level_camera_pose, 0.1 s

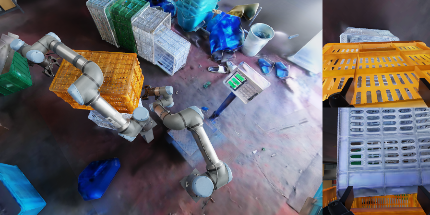R -203 1261 719, -91 38 13, -14 -2 -99, 88. L -811 991 758, 19 98 10, 12 -12 99, 87. Camera 1814, 0 91 41, 100 0 0
R449815430409538513486498401088 L297748439519598510512488599087

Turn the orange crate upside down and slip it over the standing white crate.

R448817430408538513486499401088 L298750439519598510512488598087
